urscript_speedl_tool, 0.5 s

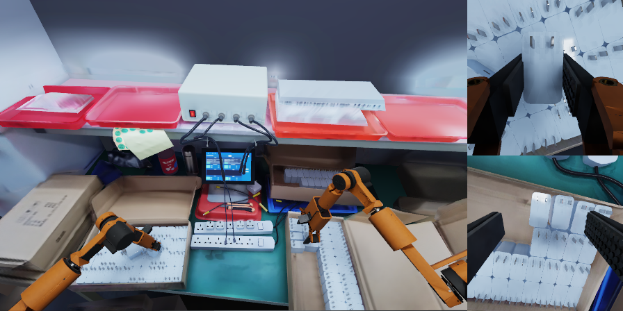R 266 814 433, -13 99 4, -10 -6 99, 71. L -314 848 397, 9 97 24, 94 0 -34, 30. Base. Camera 961, 0 68 73, 100 0 0

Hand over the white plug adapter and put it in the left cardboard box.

speedl(in_tool([-0.014, 0.003, 0.002, 0.01, -0.03, -0.02]), a=5) # right
rq_move(0) # right
speedl(in_tool([-0.004, 0.000, 0.021, 0.00, 0.01, 0.00]), a=5) # left
rq_move(186) # left
set_base([0.000, 0.000, 0.000])
